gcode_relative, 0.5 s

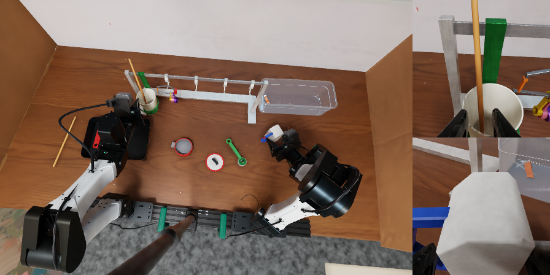R 345 -312 54, 79 51 -35, 54 -84 -1, 64. L 370 242 209, 97 1 -24, 2 -100 5, 18. Camera 17 -44 871, 34 2 -94, 10 -100 1

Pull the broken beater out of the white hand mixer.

T1 G91 G1 X0.3 Y0.2 Z-0.4 A0.0 B0.0 C0.0 S23.6
T2 G91 G1 X0.0 Y0.0 Z0.0 A0.0 B0.0 C0.0 S16.8
